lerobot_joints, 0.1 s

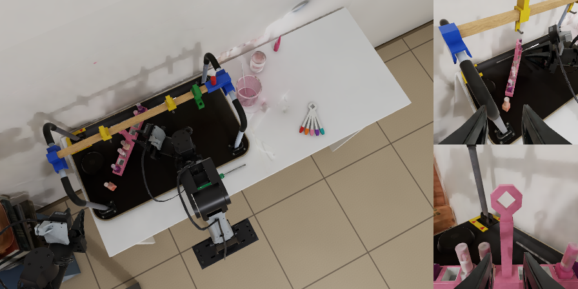R joints -2 111 36 66 -47 -7, 427 -146 113, 71 70 -11, 70 -71 1, 29. L joints -40 51 57 -34 -8 -4, 245 71 297, 76 -46 -46, -52 -85 0, 33. Camera 15 -224 1249, 23 -12 -97, -45 -89 0
{"right_j1.pos": -2.5, "right_j2.pos": 110.8, "right_j3.pos": 35.9, "right_j4.pos": 65.7, "right_j5.pos": -46.9, "right_j6.pos": -7.0, "right_grip.pos": 30, "left_j1.pos": -40.5, "left_j2.pos": 50.6, "left_j3.pos": 56.9, "left_j4.pos": -33.8, "left_j5.pos": -7.9, "left_j6.pos": -4.1, "left_grip.pos": 34}

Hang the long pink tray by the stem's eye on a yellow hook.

{"right_j1.pos": -1.3, "right_j2.pos": 111.6, "right_j3.pos": 37.1, "right_j4.pos": 65.9, "right_j5.pos": -45.6, "right_j6.pos": -6.5, "right_grip.pos": 28, "left_j1.pos": -40.5, "left_j2.pos": 50.6, "left_j3.pos": 56.9, "left_j4.pos": -33.8, "left_j5.pos": -7.9, "left_j6.pos": -4.1, "left_grip.pos": 35}
